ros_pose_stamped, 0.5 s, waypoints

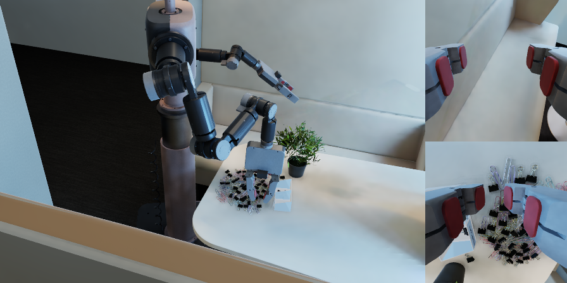R 334 -346 43, -4 1 -100, -95 30 4, 37. L 626 415 101, 76 1 -65, 0 -100 -2, 105. Base. Camera 59 -1722 1276, 5 82 -56, 100 -6 0
right_pose: {position: {x: 0.3338, y: -0.3457, z: 0.0431}, orientation: {x: 0.591, y: -0.806, z: -0.014, w: 0.013}}
right_gripper: {position: 0.0366}
left_pose: {position: {x: 0.6257, y: 0.4149, z: 0.1013}, orientation: {x: -0.907, y: 0.005, z: -0.421, w: 0.009}}
left_gripper: {position: 0.1053}
base: {forward: 0.0000, left: 0.0000, turn_left: 0.000}

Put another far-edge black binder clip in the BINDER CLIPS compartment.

right_pose: {position: {x: 0.3373, y: -0.3496, z: 0.0316}, orientation: {x: 0.658, y: -0.753, z: -0.001, w: 0.001}}
right_gripper: {position: 0.0365}
left_pose: {position: {x: 0.6262, y: 0.4143, z: 0.1013}, orientation: {x: -0.906, y: 0.003, z: -0.422, w: 0.008}}
left_gripper: {position: 0.1060}
base: {forward: 0.0000, left: 0.0000, turn_left: -0.001}
